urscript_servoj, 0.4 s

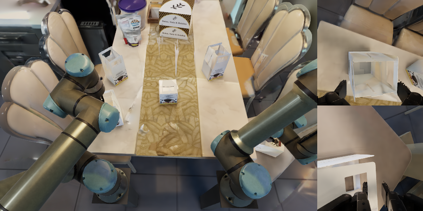R joints 27 -52 134 -157 -71 -38, 354 -496 -158, 17 37 -91, 40 82 41, 27. L joints 64 -129 131 -104 -80 50, 325 331 242, 26 8 -96, 93 26 27, 87. Camera -146 49 942, 53 3 -85, 3 -100 -2
servoj([0.4755, -0.9123, 2.3368, -2.7463, -1.2477, -0.6691]) # right
rq_move(178) # right
servoj([1.1165, -2.2552, 2.2854, -1.8118, -1.3971, 0.8733]) # left
rq_move(3) # left

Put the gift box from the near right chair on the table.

servoj([0.4413, -0.9268, 2.3185, -2.6558, -1.1942, -0.7091]) # right
rq_move(179) # right
rq_move(1) # left
